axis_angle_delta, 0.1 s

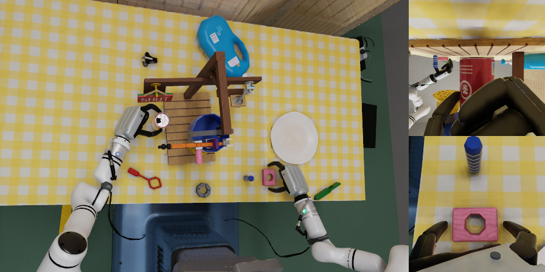R 298 -260 18, 0 49 -87, 100 0 0, 79, tips -6 52 135, -6 146 142, -14 89 85, -32 88 81, -51 93 79. L 486 164 90, 2 -96 -27, 100 2 0, 47, tips 13 63 135, 15 131 142, 20 86 84, 37 87 77, 56 94 73. Camera 347 258 1032, 10 -25 -96, -1 -97 25

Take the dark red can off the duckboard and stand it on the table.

right position: 0.0 0.0 0.0; rotation: 0.19 0.39 -0.90 0.1; gripper: 8.6; thumb: 0.0 0.1 0.0; index: 0.0 -0.1 0.0
left position: 1.7 2.1 0.2; rotation: -0.08 0.09 0.99 5.9; gripper: 0.0; thumb: 0.0 0.0 0.0
